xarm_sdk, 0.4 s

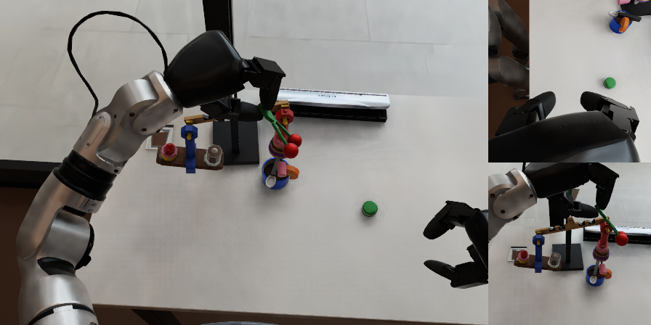R 199 -265 127, 15 57 -81, 99 -14 9, 31, tips -14 58 126, -14 97 123, -48 37 56. L 335 -22 278, -10 -66 -75, 25 -74 62, 4, tips 18 80 118, 22 90 123, 51 42 48. Camera 0 -6 709, 50 1 -86, 1 -100 -1
right.set_servo_cartesian([198.6, -265.0, 127.3, 173.6, -35.5, 85.8])
right.set_gripper_position(279)
right.move_thumb(-13.7, 57.5, 126.1)
right.move_index(-13.9, 96.8, 123.2)
right.move_middle(-48.0, 36.6, 56.1)
left.set_servo_cartesian([335.0, -22.4, 277.9, 140.4, 13.5, 7.5])
left.set_gripper_position(35)
left.move_thumb(18.2, 79.9, 118.4)
left.move_index(21.9, 90.1, 122.7)
left.move_middle(50.9, 42.4, 47.7)

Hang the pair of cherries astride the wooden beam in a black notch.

right.set_servo_cartesian([196.7, -272.3, 125.2, 174.2, -34.5, 84.4])
right.set_gripper_position(261)
right.move_thumb(-13.6, 58.1, 126.0)
right.move_index(-13.8, 96.2, 123.0)
left.set_servo_cartesian([350.1, -21.1, 281.5, 148.8, 2.0, 9.6])
left.set_gripper_position(0)
left.move_thumb(18.3, 79.8, 118.4)
left.move_index(22.0, 90.4, 122.8)
left.move_middle(50.8, 42.4, 47.5)
